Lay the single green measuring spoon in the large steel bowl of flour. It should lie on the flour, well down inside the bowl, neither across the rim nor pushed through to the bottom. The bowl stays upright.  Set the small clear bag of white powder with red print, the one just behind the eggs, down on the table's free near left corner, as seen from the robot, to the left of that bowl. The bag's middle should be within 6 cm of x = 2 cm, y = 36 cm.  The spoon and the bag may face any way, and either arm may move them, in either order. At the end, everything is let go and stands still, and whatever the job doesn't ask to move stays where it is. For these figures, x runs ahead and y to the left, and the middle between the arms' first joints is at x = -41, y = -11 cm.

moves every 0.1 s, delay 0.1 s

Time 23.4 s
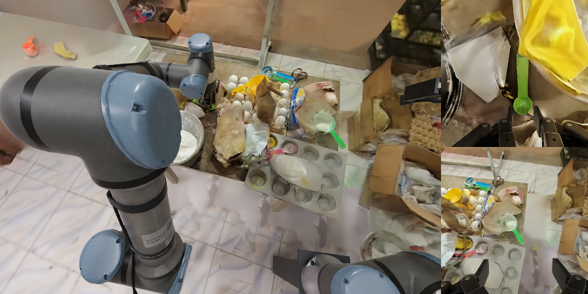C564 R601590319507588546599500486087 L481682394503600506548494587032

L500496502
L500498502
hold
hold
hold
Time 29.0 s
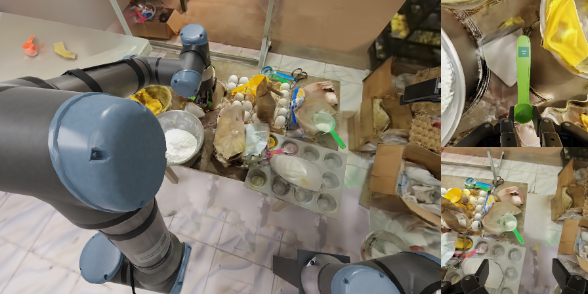C564 R601590319507588546599500486087 L479669384503600506548493587028

L499497500
L500498500
hold
hold
hold
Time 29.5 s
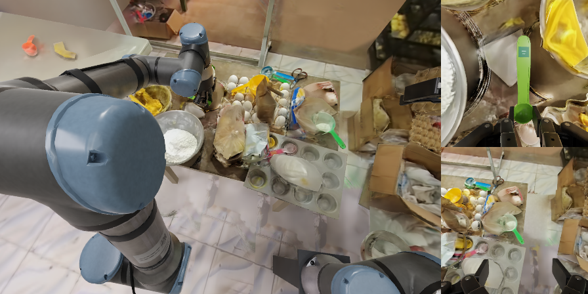C564 R601590319507588546599500486087 L479668384503600506548493587028

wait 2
L496497495
L484488480
L468477458
L453469432
L443467410
L440471394
L444480389
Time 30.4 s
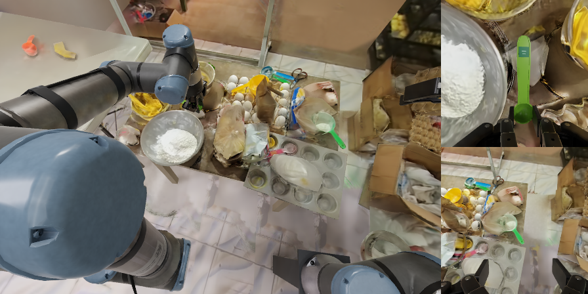C564 R601590319507588546599500486087 L469661370503600506548493587028

L453489397
L466497418
L478501444
L488502466
L494502482
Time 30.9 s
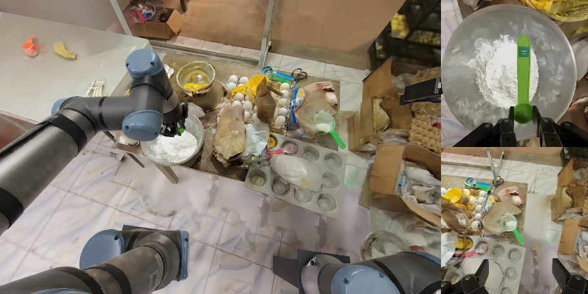C564 R601590319507588546599500486087 L456657343503600506548493587028

L497501491
L499501496
L499501498
hold
hold
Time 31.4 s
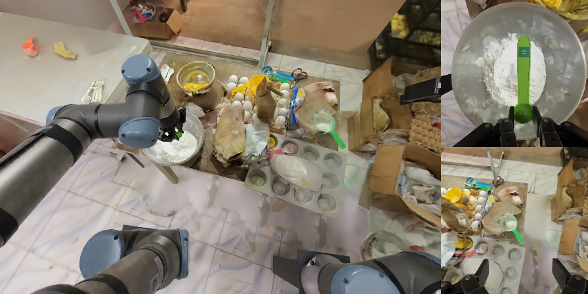C564 R601590319507588546599500486087 L455657340503600506548493587028

hold
L500506500
L500511500
L500516501
L500519501
L500521501
L500522501
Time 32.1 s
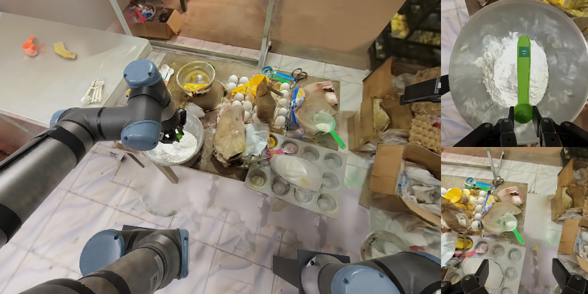C564 R601590319507588546599500486087 L455660340503600506548493587028

L500522500
L500523500
L501523500
L501523500
L501522501
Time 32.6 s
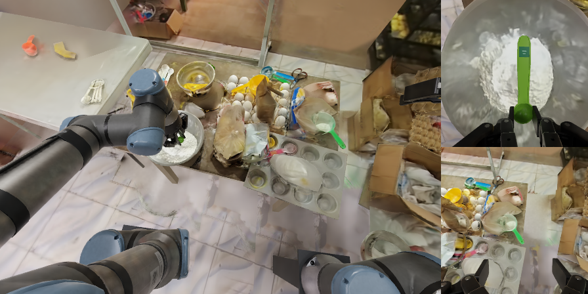C564 R601590319507588546599500486087 L455667340503600506548493587028

L500522501
L500522501
L500523500
L500523500
L500523500
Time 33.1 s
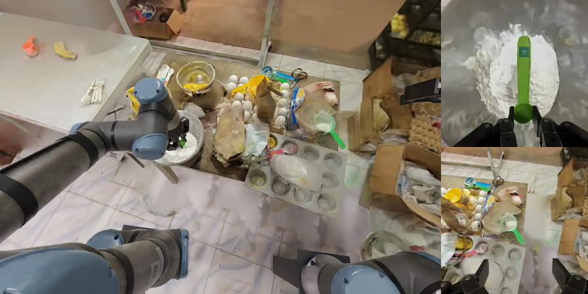C564 R601590319507588546599500486087 L455673340503600506548493587028

L500519500
L500516501
L500511501500500500516
L500507501500500500516
L500504501500500500516
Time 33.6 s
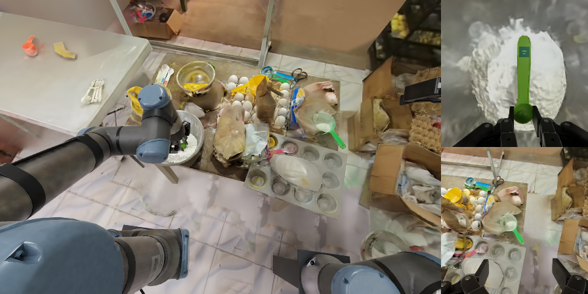C564 R601590319507588546599500486087 L455679340503600506548493587028

L501502500500500500516
L501501500500500500516
hold
L500493500500500500540
L500487500500500500540
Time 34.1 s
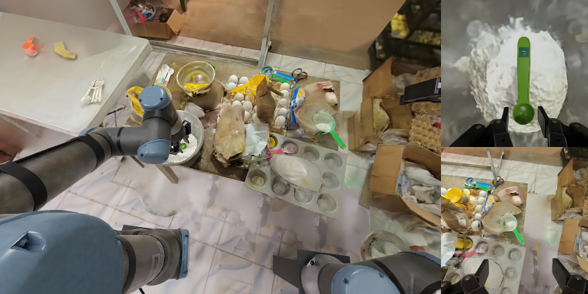C564 R601590319507588546599500486087 L455680340504600506548493587044

L500481500500500500540
L500477501501500500540
L500475501501500500536
L500474501501500500520
L500474501500500500505
